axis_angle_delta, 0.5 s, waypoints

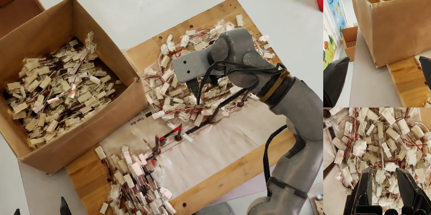R 326 -204 122, 16 16 -97, 97 -19 13, 29. L 231 215 147, 92 -23 -32, -24 -97 1, 82. Camera 107 19 873, 25 -14 -96, -48 -87 0

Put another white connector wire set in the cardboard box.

right position: -0.3 -5.0 -4.0; rotation: -0.60 0.66 -0.45 6.1; gripper: 3.0
left rotation: -0.21 -0.21 0.95 0.1
